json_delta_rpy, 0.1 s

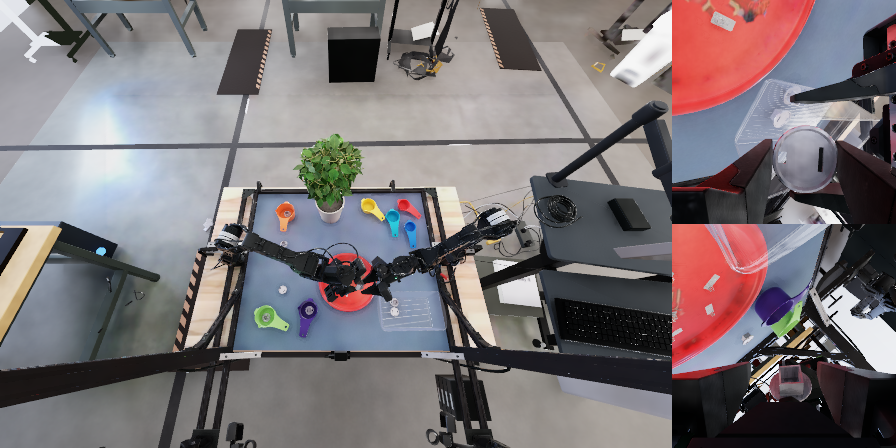R -140 -84 140, -32 87 -38, -75 1 66, 51. L -137 -63 153, -9 -70 -71, 49 -65 58, 33. Camera -301 19 1035, 43 0 -90, 0 -100 0

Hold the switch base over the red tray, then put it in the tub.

{"right": {"grip": 0.65}, "left": {"position": {"x": 0.1, "y": -0.8, "z": -1.0}, "grip": 0.00}}
